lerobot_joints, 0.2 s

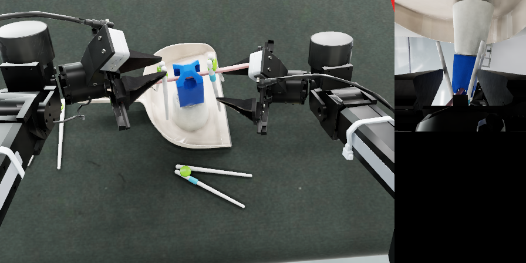R joints 4 145 107 3 -70 -39, 557 -51 113, 21 95 -21, -98 21 -6, 53. L joints -3 135 107 -7 69 35, 547 55 206, 24 -95 -21, 97 24 3, 21. Camera 264 18 707, 33 -3 -94, -8 -100 0
{"right_j1.pos": 3.7, "right_j2.pos": 145.2, "right_j3.pos": 106.6, "right_j4.pos": 3.4, "right_j5.pos": -69.9, "right_j6.pos": -38.7, "right_grip.pos": 62, "left_j1.pos": -3.5, "left_j2.pos": 135.3, "left_j3.pos": 106.6, "left_j4.pos": -6.7, "left_j5.pos": 68.5, "left_j6.pos": 35.4, "left_grip.pos": 24}

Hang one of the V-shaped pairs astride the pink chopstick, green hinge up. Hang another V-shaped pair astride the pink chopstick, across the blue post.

{"right_j1.pos": 4.1, "right_j2.pos": 146.0, "right_j3.pos": 106.1, "right_j4.pos": 5.5, "right_j5.pos": -68.7, "right_j6.pos": -38.1, "right_grip.pos": 40, "left_j1.pos": -4.0, "left_j2.pos": 136.2, "left_j3.pos": 106.0, "left_j4.pos": -4.2, "left_j5.pos": 68.0, "left_j6.pos": 34.3, "left_grip.pos": 0}
